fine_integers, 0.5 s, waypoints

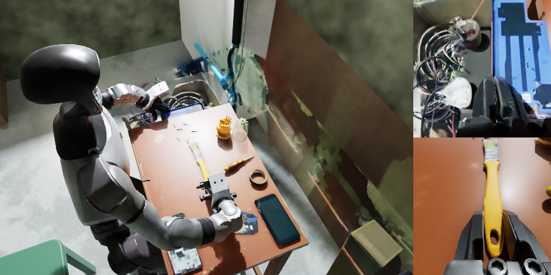R 264 -45 8, 0 89 -46, 100 0 -1, 18. L 239 317 -19, 68 1 -73, -3 -100 -4, 1. Camera 71 -520 913, 22 57 -79, 93 -36 0
26438,-4508,796,-15563,-15390,-9372,1811,23928,31700,-1864,-28942,750,-11451,136

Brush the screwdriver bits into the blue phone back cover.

25867,-5618,4723,-17038,-16943,-7738,0,23924,31708,-1861,-28944,762,-11470,0
